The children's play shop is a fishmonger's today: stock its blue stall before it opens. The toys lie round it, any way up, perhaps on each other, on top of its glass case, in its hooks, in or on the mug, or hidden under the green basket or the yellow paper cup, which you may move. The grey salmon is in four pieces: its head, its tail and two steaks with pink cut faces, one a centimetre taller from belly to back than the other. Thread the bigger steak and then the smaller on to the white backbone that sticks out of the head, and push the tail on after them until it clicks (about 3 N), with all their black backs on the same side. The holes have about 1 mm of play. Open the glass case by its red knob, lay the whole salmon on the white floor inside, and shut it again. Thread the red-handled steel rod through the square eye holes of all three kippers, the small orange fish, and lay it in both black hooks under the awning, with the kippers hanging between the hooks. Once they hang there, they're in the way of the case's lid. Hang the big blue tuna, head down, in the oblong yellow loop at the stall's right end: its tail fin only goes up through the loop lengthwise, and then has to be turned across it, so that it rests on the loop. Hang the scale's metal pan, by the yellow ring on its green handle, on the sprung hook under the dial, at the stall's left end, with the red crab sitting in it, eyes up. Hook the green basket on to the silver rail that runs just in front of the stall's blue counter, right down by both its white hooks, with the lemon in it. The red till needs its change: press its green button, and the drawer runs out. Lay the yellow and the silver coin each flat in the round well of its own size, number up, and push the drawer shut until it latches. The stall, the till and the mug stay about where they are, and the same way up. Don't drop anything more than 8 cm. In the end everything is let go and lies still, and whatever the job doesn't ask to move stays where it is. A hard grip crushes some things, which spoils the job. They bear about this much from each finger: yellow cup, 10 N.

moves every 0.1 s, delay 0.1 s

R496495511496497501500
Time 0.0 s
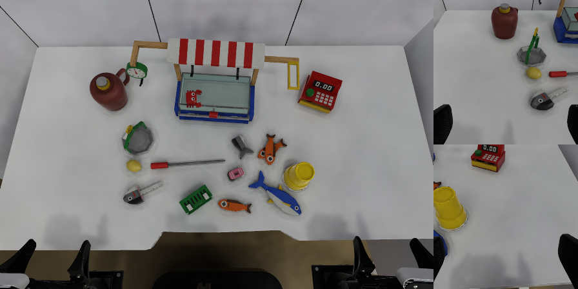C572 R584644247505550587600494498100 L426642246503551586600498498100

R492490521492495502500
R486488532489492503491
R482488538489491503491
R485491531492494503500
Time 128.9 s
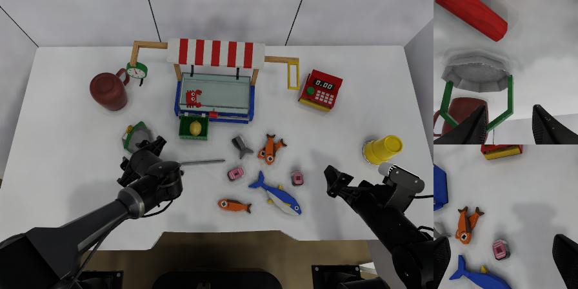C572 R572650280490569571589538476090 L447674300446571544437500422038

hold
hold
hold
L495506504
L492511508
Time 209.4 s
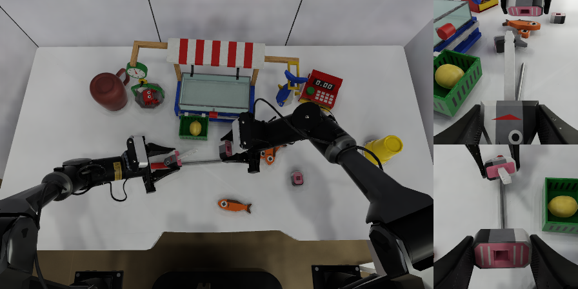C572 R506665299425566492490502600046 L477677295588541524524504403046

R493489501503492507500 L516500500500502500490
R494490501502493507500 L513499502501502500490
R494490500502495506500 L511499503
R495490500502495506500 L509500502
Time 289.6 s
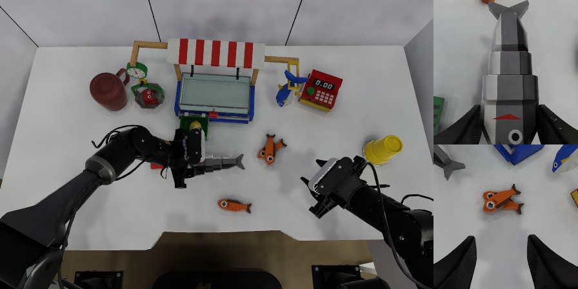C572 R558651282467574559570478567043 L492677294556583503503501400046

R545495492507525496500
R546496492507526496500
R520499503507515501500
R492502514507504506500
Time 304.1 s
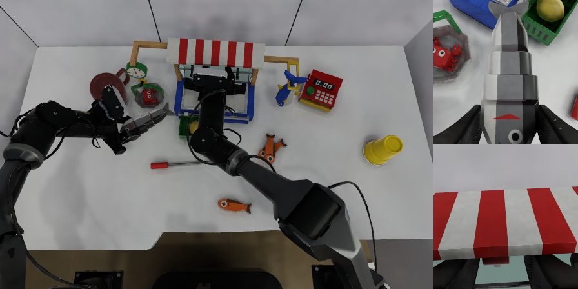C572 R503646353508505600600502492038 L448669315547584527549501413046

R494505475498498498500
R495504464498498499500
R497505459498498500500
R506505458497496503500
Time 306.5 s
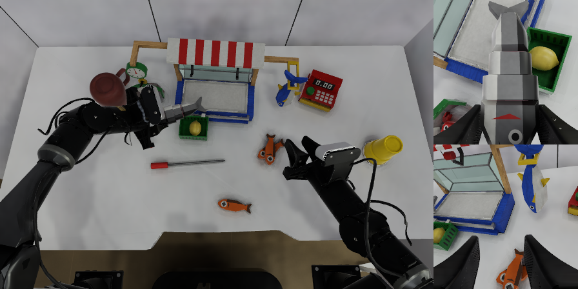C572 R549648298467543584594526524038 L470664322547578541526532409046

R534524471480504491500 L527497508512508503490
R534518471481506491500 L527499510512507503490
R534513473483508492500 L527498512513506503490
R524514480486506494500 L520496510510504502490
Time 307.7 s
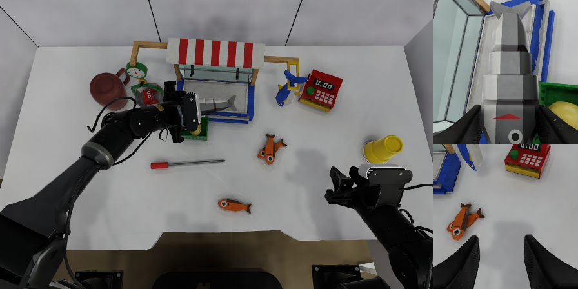C572 R570647282487564576599513506038 L488665329549571551508554416046

R506512492492503500500 L507497507504501500490
R505512492492502500500 L507496506504500500490
R502513494492501500500 L505496505
R500514496493500500500 L503496504
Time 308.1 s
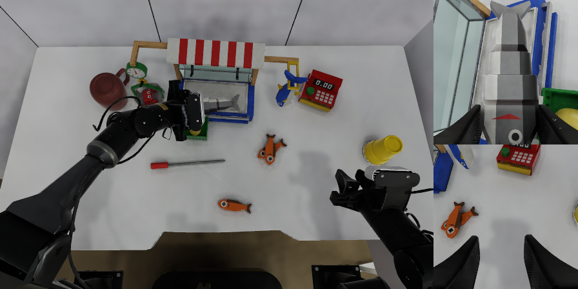C572 R572646280490566575599512502038 L490665330549570552507557418046

R498514497493500501500 L501496504
R498514498494500501500 L500496504
R498514498494500501500 L500496503
R498514498494500501500 L500496503
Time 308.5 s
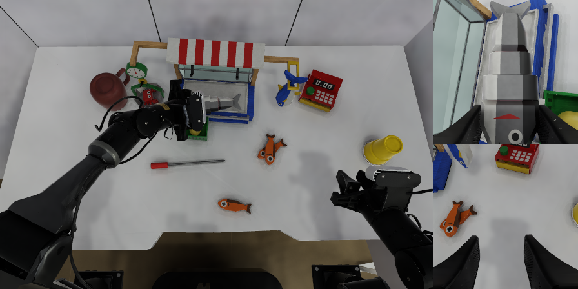C572 R572646280491566575599512502038 L490665330549569553507557418046

R498512498494500501500 L500497502
R498510498495500501500 L500497502
R498508498496500501500
R499505499
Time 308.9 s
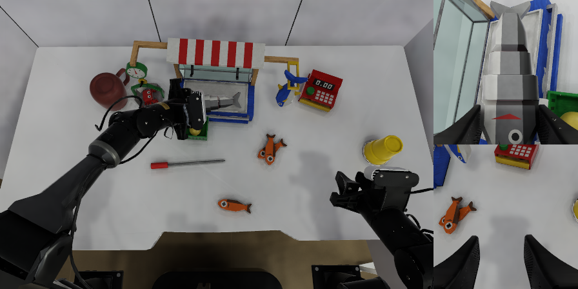C572 R572648280490568572599512501038 L490664331549569554508558419046

R499503500
R500503500
hold
hold
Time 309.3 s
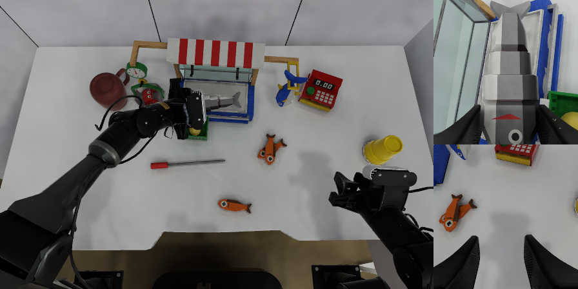C572 R572649280490569572599513501038 L490664331549569554508558419046

hold
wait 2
L500504507
L501508515
L501508513
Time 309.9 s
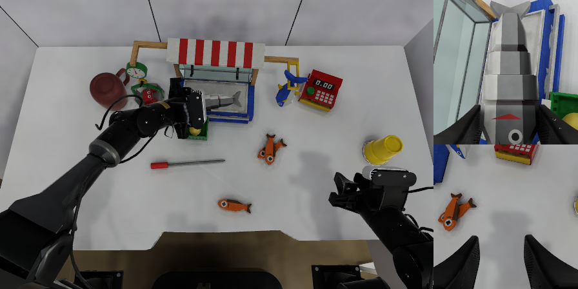C572 R572649280490569571599513501038 L491664333549568554507559419046

L499510514
L499510513
L499510514
L498508509
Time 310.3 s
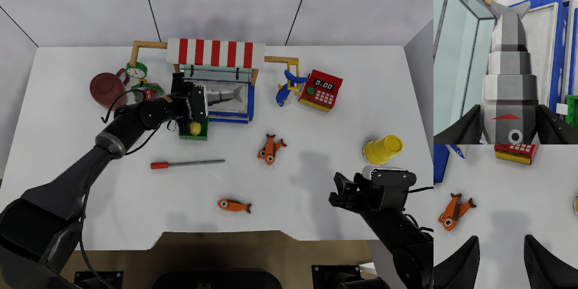C572 R572649280490569571599513501038 L491667338549568555508559420046

L498508506
L498509504
L499510504
L499511504
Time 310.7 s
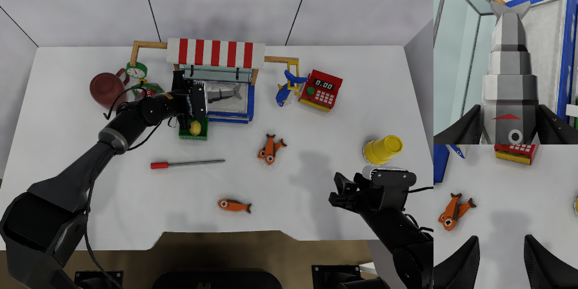C572 R572649280490569571599513501038 L491669339549568554508559419046

L498510505
L498509505
L498506504
L497504503
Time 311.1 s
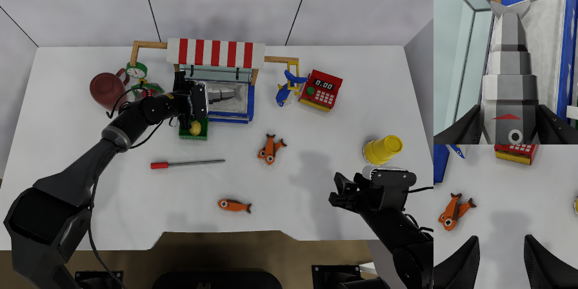C572 R572649280490569571599513501038 L491671340549569554507558419046

L497502502
L497501502
L497501502499500500514
L497502502499500500508
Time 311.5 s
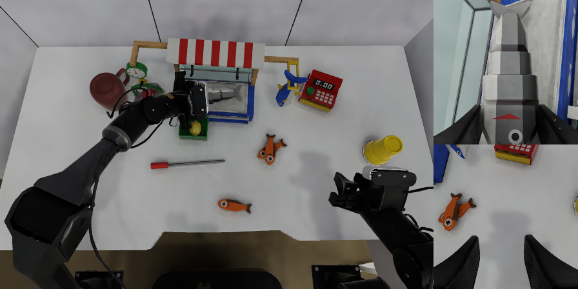C572 R572649280490569571599513501038 L491671341549568554507558419049

L498502501
L499505497
L500506496
L500506496
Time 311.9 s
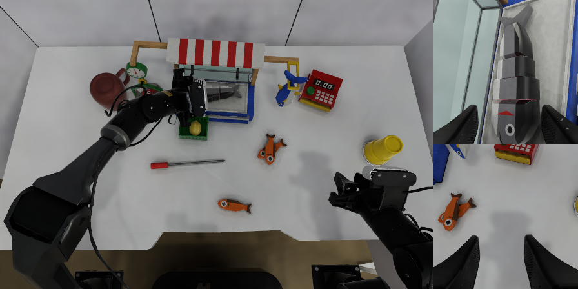C572 R572649280490569571599513501038 L491670342549568555508559420054

L500506497
L500505498
L500503498
L500502499
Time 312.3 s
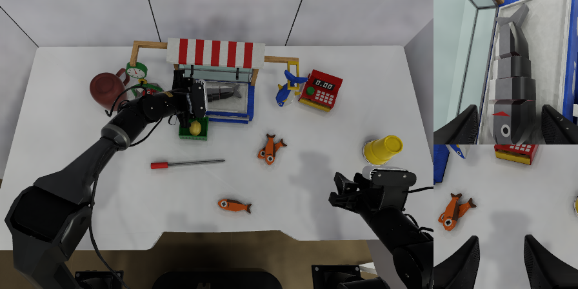C572 R572649280490569571599513501038 L491671341549569554507558419054

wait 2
R488498509503496502500
R477496518505492504500
R466495523507489506500 L495494495
R462494525509488507500 L491488490
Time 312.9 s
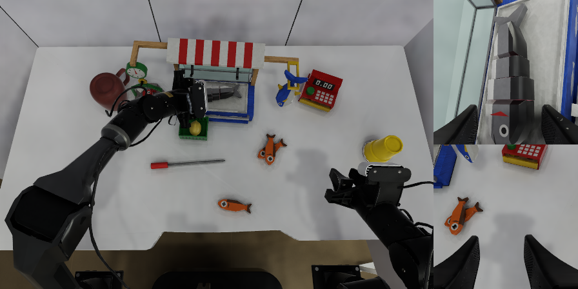C572 R567649284484566573598516508038 L491672341549569553507557418054

R461493524509489508500 L488482487
R461494523509491508500 L486477486
R460495522509492509500 L484477484501498499500
R459495522509492509500 L482479483501497499500
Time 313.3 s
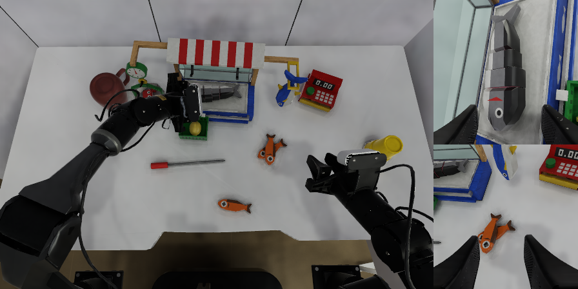C572 R554647291470557576595522521038 L486667336549569553508557418054

R459495522509495510500 L479480478500494498500
R459496521509496510500 L475481473500492497500
R460495521510497510500 L473481472500490497500
R460496521510500509500 L471481472501489497500
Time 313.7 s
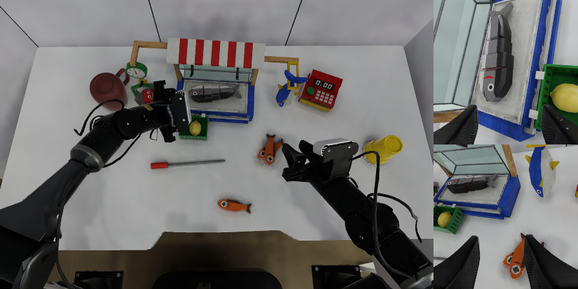C572 R541648299460547578591530528038 L479662326547570554515554417054

R461497522511502508500 L471481473501488496500
R464498523511504506500 L470482472501487496500
R476495517509504505500 L480486483502491497500
R477491518510505502505 L479487483502490497500
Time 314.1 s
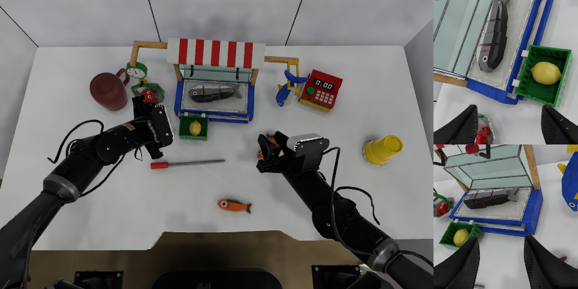C572 R529650305459537583589534529038 L471658316542569558527552419054

R474490521511507501505 L476488479501488497500
R470492525513509500500 L471487474501486496500
R472492527513511499500 L469486473501485496500
R473491527514511496500 L468486473501484496500
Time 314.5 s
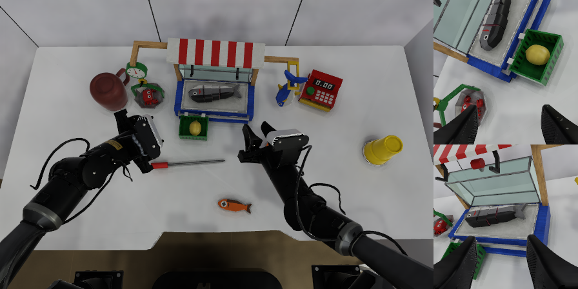C572 R521651312467528590592530524042 L463656307536569563539550422054

R477490524512510496500 L472487478501485497500
R478490523511510495500 L471488477500485497500
R478490524510510494500 L470489475499485496500
R478490524509510494500 L471490474499485496500
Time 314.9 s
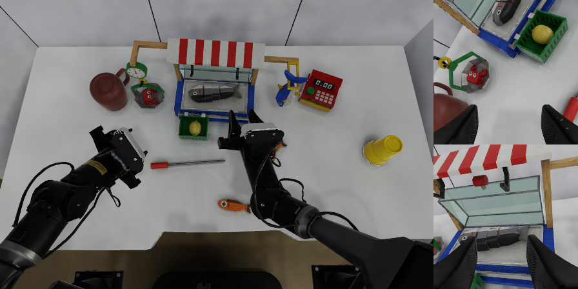C572 R515650320479520596596522517042 L455653300528569567552548429054

R478490526508510493500 L470490472499485496500
R478490528508510493500 L469491471499485496500
R479490527507510493500 L470492471499486496500
R484491519505507495500 L479494480499490497500
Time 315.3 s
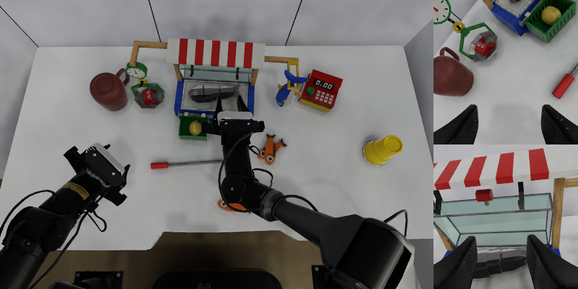C572 R507650330493512599599511505042 L444650288519569570567543439054

R488491516504505496500 L483496483500492498500
R489490516503504497500 L485497485500493498500
R489490517503504497500 L485497486500493499500
R490491514503503498500 L487497488500494499500
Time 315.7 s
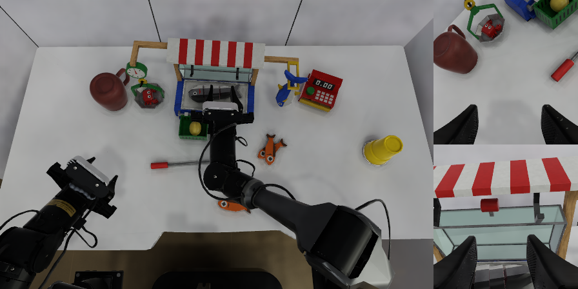C572 R504649335499509600600506500042 L439650283515570570572540444054

R492491512502503498500 L489497490500495499500
R494491510502502499500 L491498492501497499500
R495491509502502499500 L492498493501497499500
R496491508 L494497494
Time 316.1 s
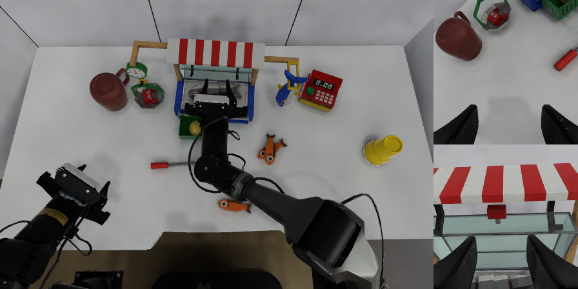C572 R502649339503508600600502497042 L435650279511570570576539449054

R496491508502502499500 L494497494500498500500
R495491508 L495497494500498499500
R496492506 L497497496
R497492503 L499497498
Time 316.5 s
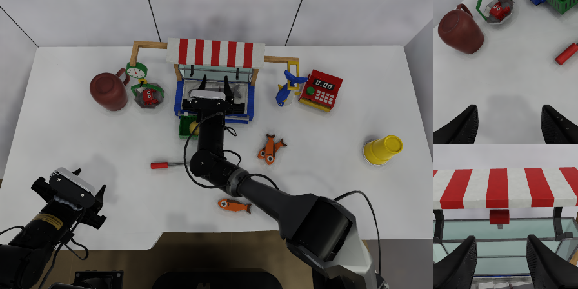C572 R501649342505507600600500495042 L433650277510571570578538450054

R498492502 L500497500
R498492501 L500497500
R498492501 L501497501
R498492501 L501497501
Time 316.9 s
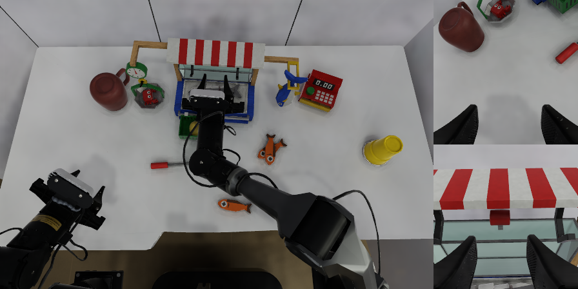C572 R501649342506507600600500494042 L433650277510571570578538450054

R498493501 L501497501
R498495501 L500497501
R499496500 L500498501
R499497500
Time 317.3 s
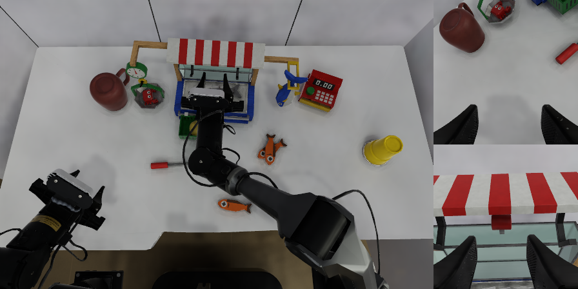C572 R501647342506507600600501494042 L433650277510571570578538450054

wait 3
R500499508
R501499516
R501500515
R500505515500500499500
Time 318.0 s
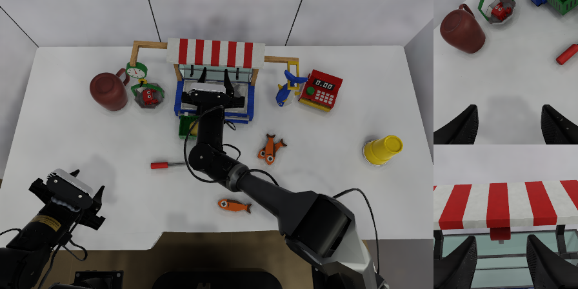C572 R502645346506505600600503494042 L433650277510571570578538450054

R498507513
R497507512
R497507511
R497507508
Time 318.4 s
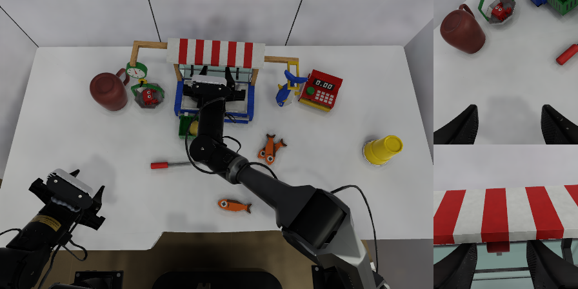C572 R502646350507505600600503493042 L433650277510571570578538450054

R497507508
R497507508
R497506509
R498506508
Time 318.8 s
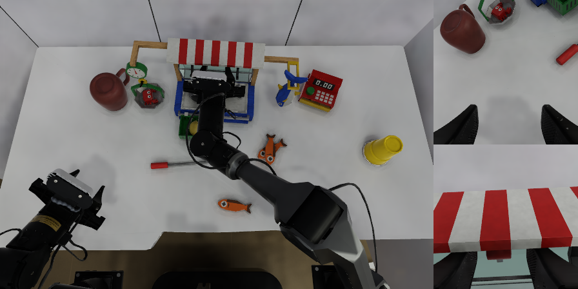C572 R502646352507505600600502493042 L433650277510571570578538450054

R498506505
R498505503
R497505501
R497505501
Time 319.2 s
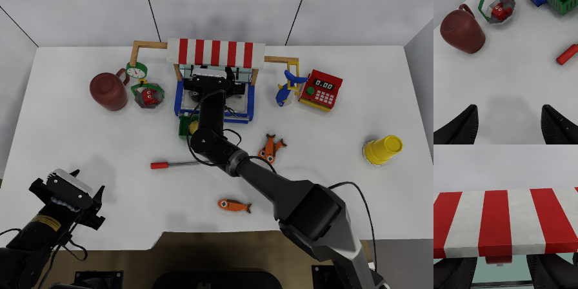C572 R502646353507505600600502493042 L433650277510571570578538450054

R497505501499499499495
R497505501499499499495
R498504500499499499490
R499504500499499499490
R499502500500499500490
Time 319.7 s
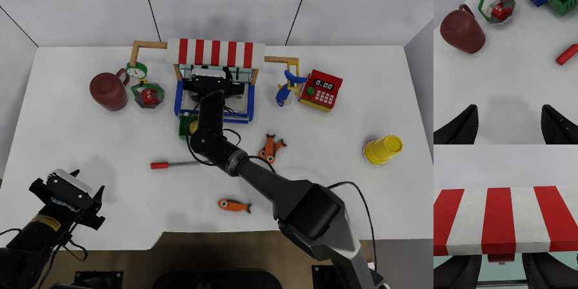C572 R501647353506506600600502494030 L433650277510571570578538450054

R500502500500500500490
R500502500500500500490
R501502500500500500490
R500502499500500500495
